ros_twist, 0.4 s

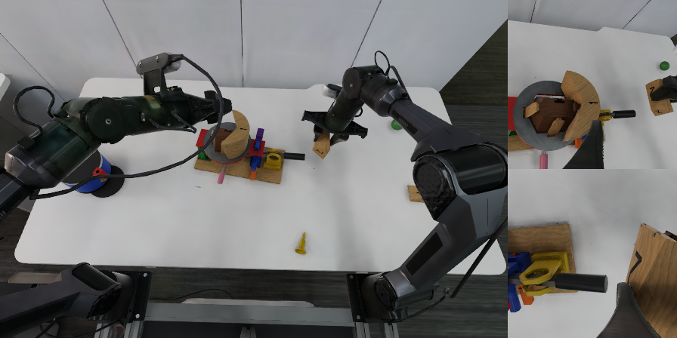R 380 -205 165, 3 9 -100, -27 -96 -10, 38. L 326 85 355, 59 -54 -60, -26 -83 50, 79. Camera -12 3 765, 44 -2 -90, 0 -100 2

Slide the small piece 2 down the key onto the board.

right_twist: {linear: {x: -0.051, y: 0.078, z: 0.062}, angular: {x: 0.29, y: 0.02, z: -0.43}}
right_gripper: {position: 0.000}
left_twist: {linear: {x: -0.132, y: -0.017, z: -0.003}, angular: {x: -0.34, y: 0.12, z: -0.05}}
left_gripper: {position: 0.080}
